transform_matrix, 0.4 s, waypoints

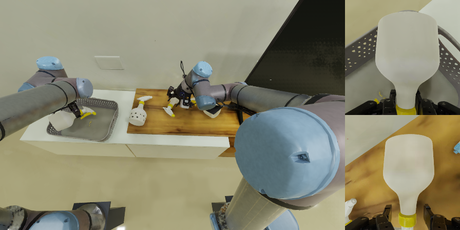R 573 -40 518, 14 38 -91, -43 -80 -41, 52. L 507 506 515, -14 15 -98, 74 68 0, 31. Camera 75 1 1177, 53 -4 -85, -4 -100 2
right matrix: 0.889 -0.434 0.145 0.573 -0.455 -0.804 0.383 -0.040 -0.050 -0.406 -0.912 0.518; gripper: 0.052
left matrix: -0.661 0.738 -0.137 0.507 0.721 0.675 0.154 0.506 0.206 0.003 -0.978 0.515; gripper: 0.031

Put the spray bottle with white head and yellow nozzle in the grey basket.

right matrix: 0.889 -0.434 0.145 0.578 -0.455 -0.804 0.382 -0.028 -0.050 -0.406 -0.913 0.489; gripper: 0.012
left matrix: -0.659 0.739 -0.141 0.506 0.722 0.674 0.157 0.504 0.211 0.001 -0.978 0.465; gripper: 0.010
